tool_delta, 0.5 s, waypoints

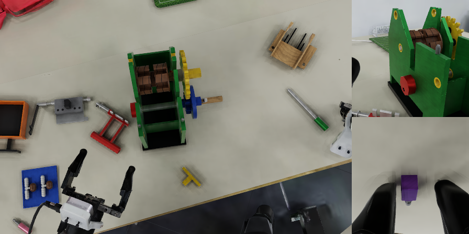R 408 823 228, 21 87 45, -90 -1 44, 28. L -127 666 84, 34 -11 93, 94 1 -34, 81. Camera 835, 0 97 25, 100 0 0

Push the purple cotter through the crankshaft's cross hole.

R500497500501500500500 L500499500500500500501
